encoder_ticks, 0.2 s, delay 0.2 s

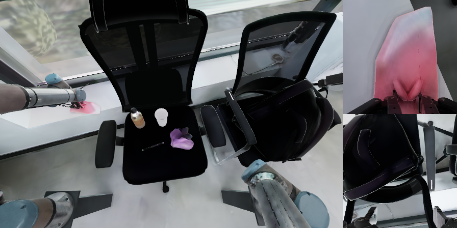R joints 44 -126 109 -95 -71 -42, 375 -572 600, 48 -2 -88, 0 100 -2, 88. L joints 92 -37 90 -142 -90 -79, 666 656 21, -1 0 -100, -99 14 1, 28. Camera 88 -30 950, 47 -2 -88, -3 -100 0
2548,614,3294,970,1240,1571,88,3096,1622,3075,432,1021,1144,28

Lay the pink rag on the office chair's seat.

2548,614,3294,970,1240,1571,88,3096,1622,3075,430,1021,1144,0
